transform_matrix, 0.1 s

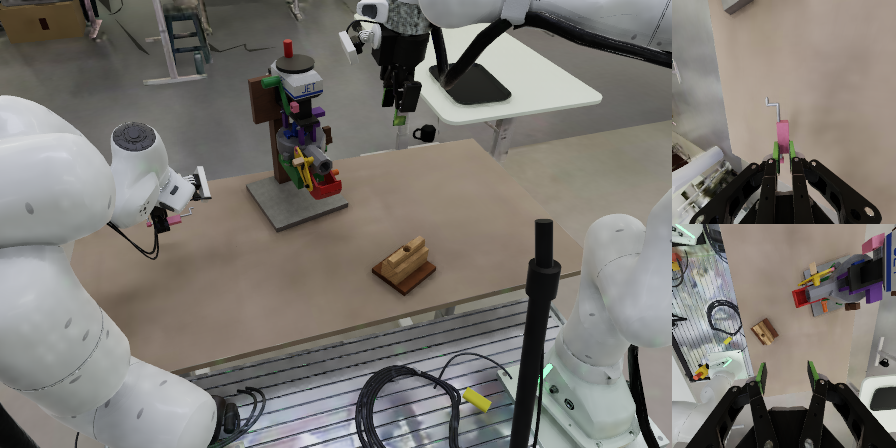R 388 -113 370, 7 6 -100, 100 -5 6, 67. L 530 385 92, 42 8 -91, -90 -13 -42, 18. Camera -397 231 834, 72 -21 -66, -28 -96 0
right matrix: 0.050 0.996 0.067 0.388 0.997 -0.054 0.063 -0.113 0.066 0.064 -0.996 0.370; gripper: 0.067
left matrix: 0.151 -0.897 0.416 0.530 -0.988 -0.130 0.080 0.385 -0.018 -0.423 -0.906 0.092; gripper: 0.018

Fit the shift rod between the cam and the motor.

right matrix: -0.024 1.000 0.011 0.384 0.996 0.023 0.080 -0.091 0.080 0.013 -0.997 0.396
left matrix: 0.153 -0.845 0.512 0.524 -0.988 -0.117 0.102 0.359 -0.026 -0.522 -0.853 0.104; gripper: 0.000
